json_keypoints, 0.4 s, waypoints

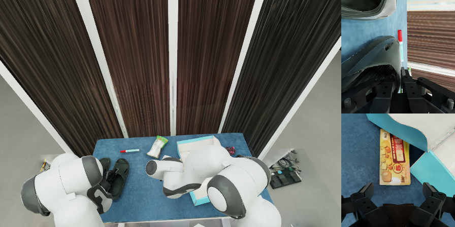R 437 -8 79, 29 -34 -90, -44 -88 18, 85. L 456 372 73, 89 -29 -35, 35 -5 94, 7. Camera -42 -16 1154, 69 3 -73, 3 -100 -2
{"right": {"points": [401.6, 31.8, 186.9, 460.0, 37.6, 69.8, 413.5, -54.5, 89.2]}, "left": {"points": [348.9, 407.5, 114.5, 460.5, 371.6, 85.6, 451.2, 372.8, 60.5]}}

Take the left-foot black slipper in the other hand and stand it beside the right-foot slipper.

{"right": {"points": [419.3, 33.4, 138.1, 473.9, 35.1, 19.0, 428.8, -56.5, 43.4]}, "left": {"points": [357.8, 410.0, 112.5, 471.4, 373.1, 86.6, 453.6, 376.3, 44.6]}}
